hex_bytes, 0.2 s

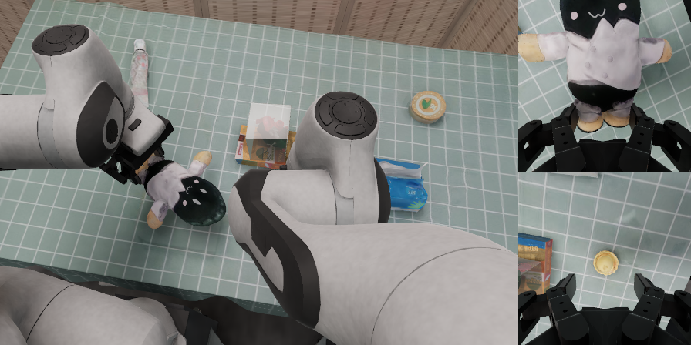R 72 706 241, -7 100 3, 6 4 -100, 67. L -218 715 316, 8 99 -8, -57 -2 -82, 55. Camera 827, 0 92 39, 100 0 0

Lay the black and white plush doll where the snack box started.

7F180B8AE7E482C7C33637F780688A8087F9811D18
